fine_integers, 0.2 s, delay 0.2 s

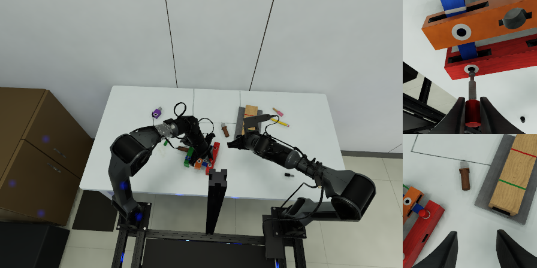R 273 -123 192, 55 14 -82, 24 -97 0, 37. L 215 12 106, -26 -42 -87, 85 -52 -1, 14. Camera -179 21 1016, 49 3 -87, 4 -100 -1
27269,-12319,19152,-29080,-3520,-9111,3669,21534,1248,10598,24583,13838,-6538,1372

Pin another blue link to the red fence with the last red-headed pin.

27271,-12320,19141,-29071,-3516,-9122,3692,21497,1254,9716,24595,13807,-6521,1148
